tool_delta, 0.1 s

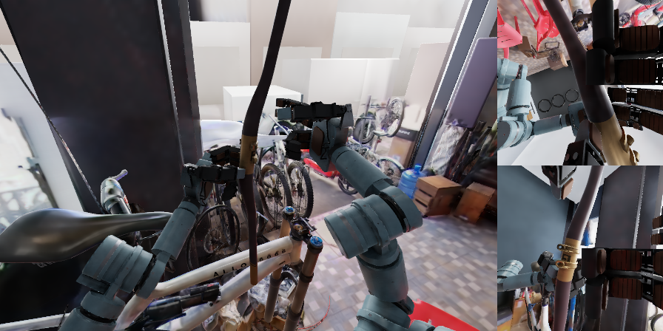R 66 115 473, -99 -12 -12, 15 -28 -95, 142, tips -78 -43 123, -125 -203 93, -98 -214 90, -14 -81 61, 5 -92 53. L -7 227 449, 98 4 -18, 18 4 98, 32, tips -73 81 102, -78 128 113, -50 129 109, -12 82 60, 8 92 53. Base. Head -15 25. Camera 1697, 0 44 90, 100 1 0

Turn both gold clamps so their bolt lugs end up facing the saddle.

R504492498497499507503t500499500i500500500m500500500r500500501l500500500 L502499501500498498468t500500500m500500500r500500500l500500500 B500500500 E500500
